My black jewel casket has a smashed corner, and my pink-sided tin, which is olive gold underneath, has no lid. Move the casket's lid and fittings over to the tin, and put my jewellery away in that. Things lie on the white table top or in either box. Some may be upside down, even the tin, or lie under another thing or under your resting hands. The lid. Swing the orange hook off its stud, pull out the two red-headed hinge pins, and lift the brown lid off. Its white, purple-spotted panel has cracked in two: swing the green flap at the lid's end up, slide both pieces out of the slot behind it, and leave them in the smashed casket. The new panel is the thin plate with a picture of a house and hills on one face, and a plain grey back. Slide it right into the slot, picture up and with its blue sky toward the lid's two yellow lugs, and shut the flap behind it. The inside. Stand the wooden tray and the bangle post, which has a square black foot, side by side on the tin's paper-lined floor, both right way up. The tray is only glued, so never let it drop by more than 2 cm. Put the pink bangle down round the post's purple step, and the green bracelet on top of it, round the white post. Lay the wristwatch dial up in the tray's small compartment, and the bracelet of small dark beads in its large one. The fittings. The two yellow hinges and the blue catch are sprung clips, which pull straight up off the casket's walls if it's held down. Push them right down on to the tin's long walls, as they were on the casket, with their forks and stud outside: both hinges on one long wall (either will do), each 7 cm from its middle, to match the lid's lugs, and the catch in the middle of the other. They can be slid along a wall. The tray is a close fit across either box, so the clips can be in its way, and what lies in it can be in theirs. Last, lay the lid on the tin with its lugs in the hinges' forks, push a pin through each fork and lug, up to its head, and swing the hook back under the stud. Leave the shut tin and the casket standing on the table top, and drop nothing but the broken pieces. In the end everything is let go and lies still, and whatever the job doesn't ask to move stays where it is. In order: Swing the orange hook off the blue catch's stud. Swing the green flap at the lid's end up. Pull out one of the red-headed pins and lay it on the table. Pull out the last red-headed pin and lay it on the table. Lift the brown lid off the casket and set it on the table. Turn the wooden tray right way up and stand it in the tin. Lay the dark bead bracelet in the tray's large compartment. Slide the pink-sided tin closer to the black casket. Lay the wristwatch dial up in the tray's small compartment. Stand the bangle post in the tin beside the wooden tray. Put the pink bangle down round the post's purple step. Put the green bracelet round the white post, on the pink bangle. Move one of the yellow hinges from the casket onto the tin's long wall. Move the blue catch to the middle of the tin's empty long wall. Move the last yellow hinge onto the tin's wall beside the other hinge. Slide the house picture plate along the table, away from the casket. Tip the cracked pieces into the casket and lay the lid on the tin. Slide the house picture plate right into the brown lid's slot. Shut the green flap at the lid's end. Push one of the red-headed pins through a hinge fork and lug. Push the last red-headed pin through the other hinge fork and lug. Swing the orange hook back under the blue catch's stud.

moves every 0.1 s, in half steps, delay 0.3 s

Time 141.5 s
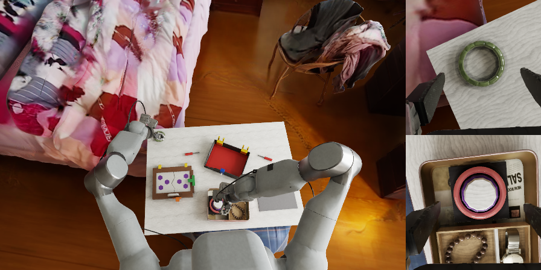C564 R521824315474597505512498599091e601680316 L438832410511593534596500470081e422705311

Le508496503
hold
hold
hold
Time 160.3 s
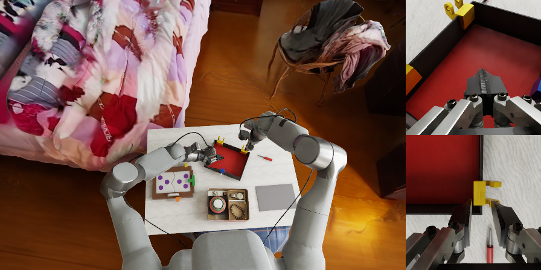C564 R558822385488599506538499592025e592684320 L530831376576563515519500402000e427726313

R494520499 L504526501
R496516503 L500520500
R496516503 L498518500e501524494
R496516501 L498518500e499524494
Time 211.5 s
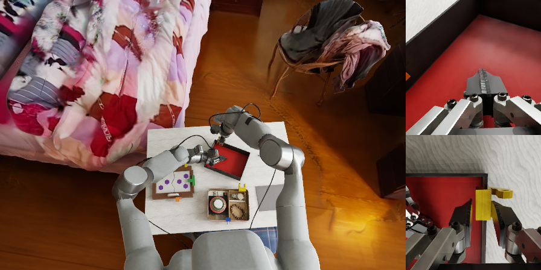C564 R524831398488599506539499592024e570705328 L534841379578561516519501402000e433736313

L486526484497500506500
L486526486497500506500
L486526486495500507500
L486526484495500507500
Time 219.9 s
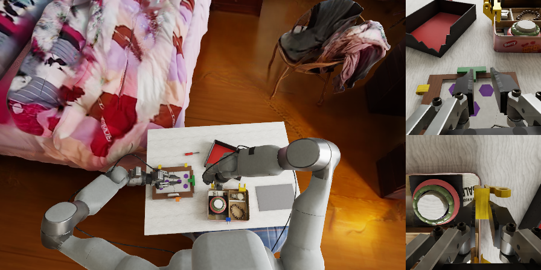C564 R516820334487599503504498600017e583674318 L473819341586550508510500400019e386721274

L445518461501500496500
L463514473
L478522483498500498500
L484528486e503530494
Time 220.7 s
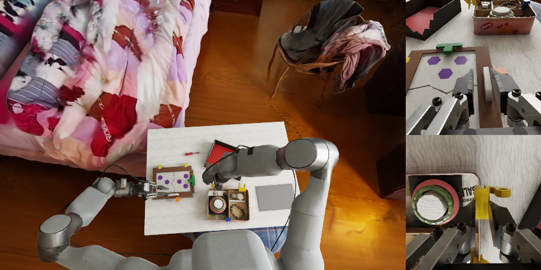C564 R516820334487599503504498600017e581673318 L459825329589546506507499400019e383726265

L495512495e501520490
L495510495500500498500e500524486
L494508497
L493510495
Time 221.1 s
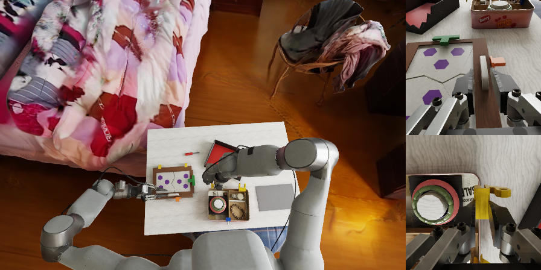C564 R516820334487599503504498600017e581673318 L458829328589545506507499400019e384730265

L495510495
L496506498
Le501512494
Le501510494
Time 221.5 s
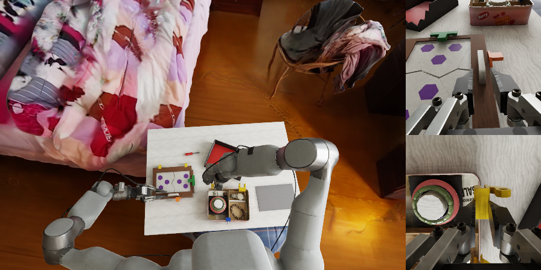C564 R516820334487599503504498600017e581673318 L457831328589545506507500400019e384733263

hold
hold
hold
R500510500498498502505
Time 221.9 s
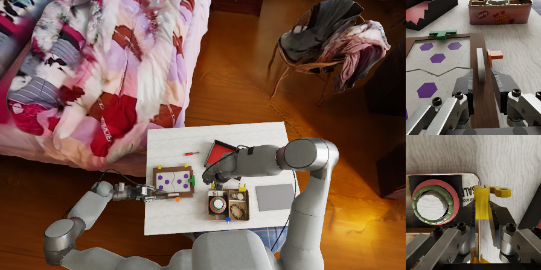C564 R516820334487599503504498600017e581673318 L457831328589544506507500400019e384734263

R502518502
R503526504
R502528502
R500520502
R500510500
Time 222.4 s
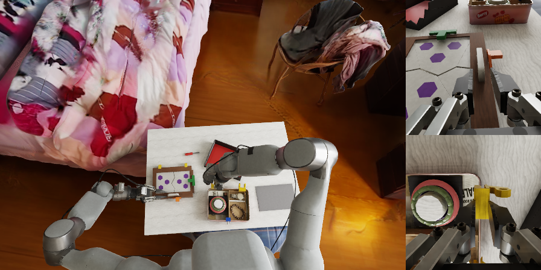C564 R516822334486599502503499600017e581674319 L456831327589545506507500400019e384734263

R500506498
R500512498e509516505
R501516496e509520507
R500516500
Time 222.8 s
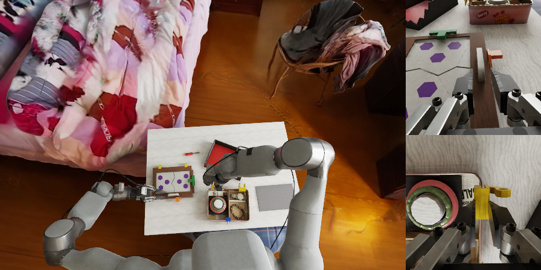C564 R516825334486599502503499600017e581677320 L456831327589545506507500400019e384734263

R500510502
R500510502
R500512502
R500514502
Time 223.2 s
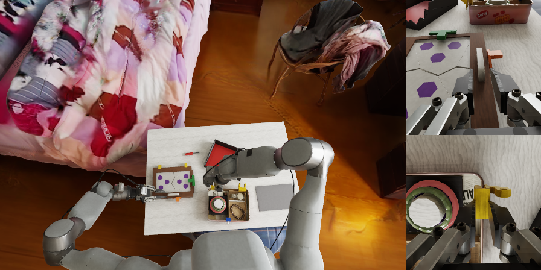C564 R516827333486599502503499600017e581679321 L456831327589545506507500400019e384734263

R500514502
R502508500
R502504500
R502504502
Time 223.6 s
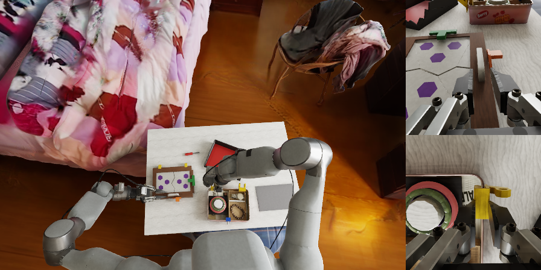C564 R516829333486599502503499600017e581681322 L456831327589545506507500400019e384734263

R502504502
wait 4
R502506500500500500508
R502510500
R502508500
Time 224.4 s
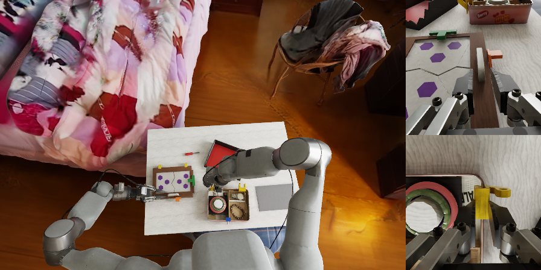C564 R516830333486599502503499600017e581681322 L456831327589545506507500400019e384734263

R500508500
R500510500
R500510500
R500506500
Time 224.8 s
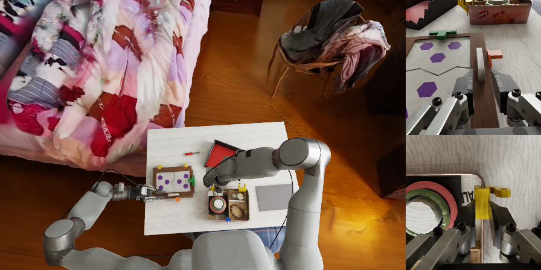C564 R516831333486599502503499600017e581682322 L456831327589545506507500400019e384734263

R500506500
R500506500e506510503
R500506500e508510503
R500506500
R502504500
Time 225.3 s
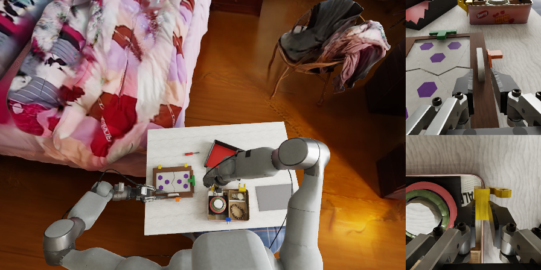C564 R516832333486599502503499600017e581683323 L456831327589545506507500400019e384734263

R502504500
R502504500
R502504500
R502504500
R502504500
R502504500
R502504500
R502504500500500500514
R502504500500500500507
hold
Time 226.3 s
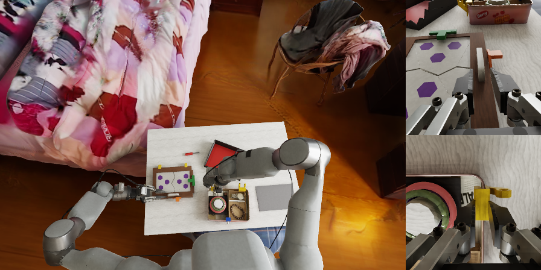C564 R516832333486599501503499600017e581684323 L456831327589545506507499400019e384734263

hold
hold
hold
R502478502
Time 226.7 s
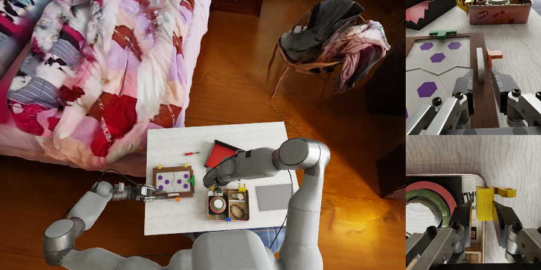C564 R516832333486599501503499600024e581684323 L456831327589545506507499400019e384734263

R502456502
R502440502
R500440500
R499464496
R497486494
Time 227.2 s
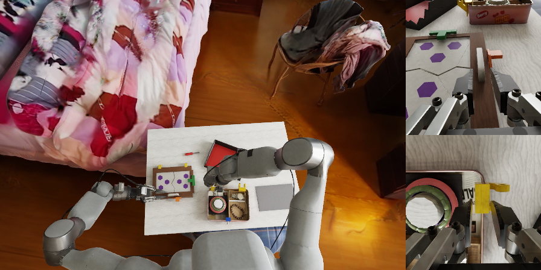C564 R517827333486599502503499600024e583681321 L456831327589545506507499400019e384734263

R499498492
R499498494
R499498494
R499498494
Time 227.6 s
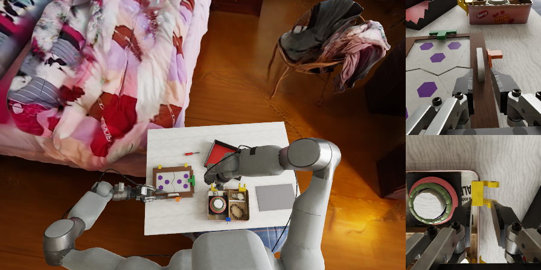C564 R517822334486599502503498600024e585676319 L456831327589545506507499400019e384734263

R499498494
R499498494
R499498494
R499498496
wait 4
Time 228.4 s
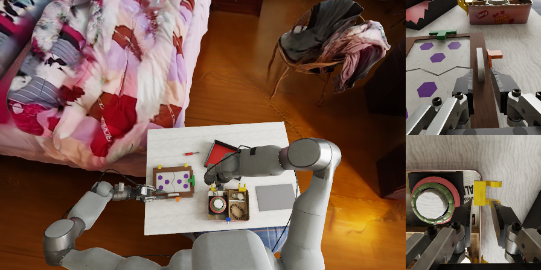C564 R517821333486599502503499600024e585676319 L456831327589545506507499400019e384734263

R530500504498514500540
R559500510498528498540
R547502510500520498540
R542502505498520498527e507482489
R554500507498530498515e510478485
R571500515499536496506
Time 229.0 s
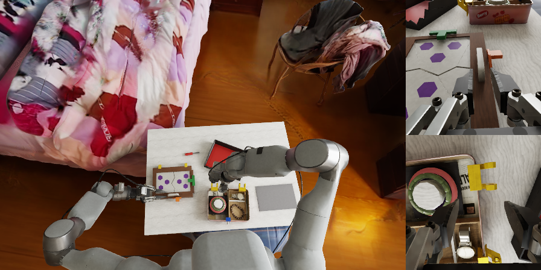C564 R523821334487599502514500599059e590675317 L456831327589545506507499400019e384734263

R569500511499536496500
R569502511499536496500e520482482
R567502509497536496500e512478483
R573500513499534496500
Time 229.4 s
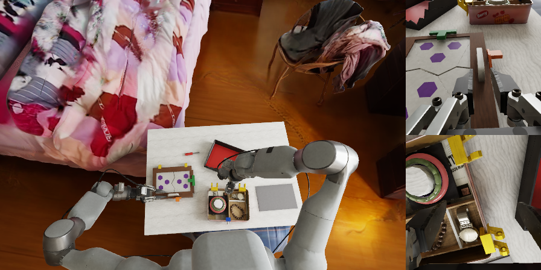C564 R534821336489599503536501593080e594672314 L456831327589545506507499400019e384734263

R571500513499536496500
R571502511499538496500e518486482
R571502513499536496500e512484483
R577500514499534496500
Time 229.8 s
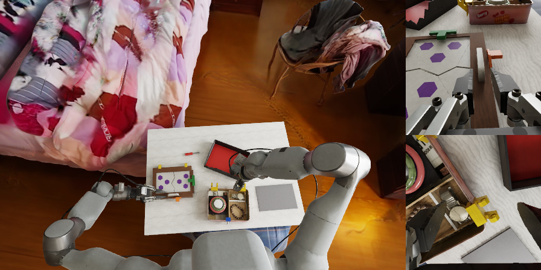C564 R547821338492600503559502581080e600670311 L456831327589545506507499400019e384734263

R577500516499536496500
R579500516499536496500
R577500516499536496500e514490486
R551500511501522496500e493486495
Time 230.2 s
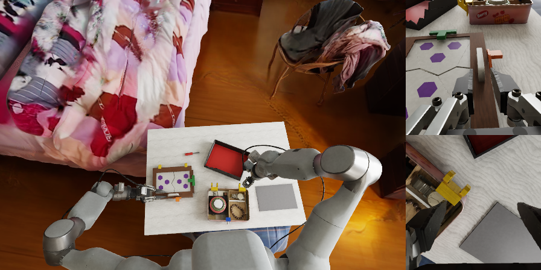C564 R560821340495600503578502562080e604668307 L456831327589545506507499400019e384734263

R553500513501520496500
R563502510498528498500
R555502511500522498500
R549506510501522496500
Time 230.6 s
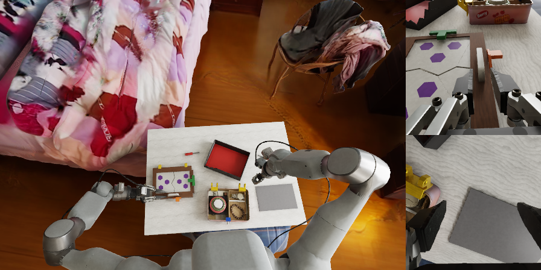C564 R573821342497600502590501545080e608667305 L456831327589545506507499400019e384734263

R549512510499526496500e498504504
R551514511499522496500e499506504
R537520507498516498500
R526524505500514498500
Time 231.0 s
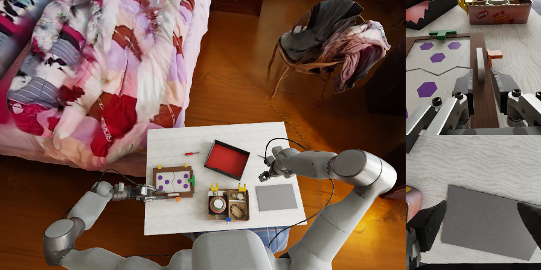C564 R582822344499600502596501528080e611667303 L456831327589545506507499400019e384734263

R520524503500512498500
R516520500498510498500
R516516502498508498500
R514512504
